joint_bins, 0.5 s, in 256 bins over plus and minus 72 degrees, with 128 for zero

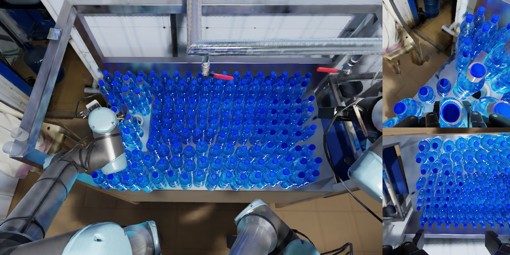R joints 44 -127 110 -95 -71 -41, 370 -379 518, 48 -3 -88, 3 100 -2, 88. L joints -75 -88 -137 -21 100 -202, 467 349 209, 34 28 -90, 64 -77 1, 35. Camera 82 2 1064, 41 1 -91, 1 -100 -1

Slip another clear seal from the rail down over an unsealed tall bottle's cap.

128 128 128 128 128 128 255 128 127 127 130 128 128 0
